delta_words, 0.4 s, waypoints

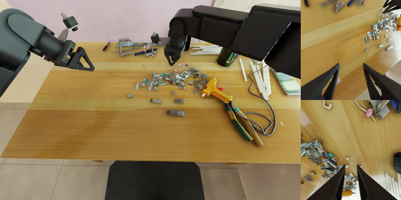R 101 391 433, 0 100 0, 42 0 91, 29. L -221 298 303, 41 89 20, 85 -29 -44, 60. Base. Camera 431, 0 86 50, 100 0 0

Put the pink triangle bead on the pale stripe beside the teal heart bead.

R left 12 near 6 cw 12 tipleft 1 open 1 L right 0 B500500500
